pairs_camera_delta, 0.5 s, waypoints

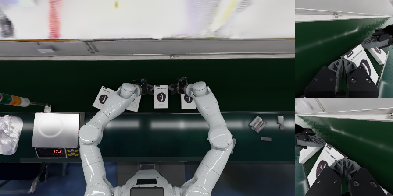R 157 -76 1202, -62 -17 77, 72 -50 47, 0. L 38 -76 1203, 62 -18 76, 73 49 -48, 0. Camera 1221, 0 -17 -98

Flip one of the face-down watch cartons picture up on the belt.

R: position x=-5 y=+11 z=+26 rotation rx=+3.4 ry=+0.0 rz=-4.8 | L: position x=+5 y=+13 z=+26 rotation rx=+3.3 ry=-0.5 rz=+4.5
